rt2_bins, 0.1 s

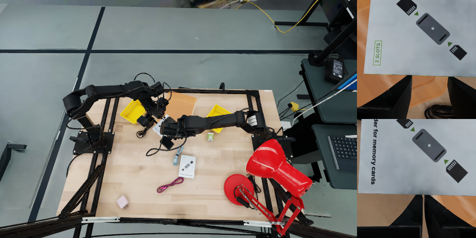R 47 58 99, 31 35 -88, 79 -61 3, 0. L 114 136 106, -26 -32 -91, -78 63 0, 32. Camera -262 14 928, 42 1 -91, 2 -100 0

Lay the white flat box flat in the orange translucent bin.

0 131 126 128 127 129 126 255 132 126 128 128 128 126 153
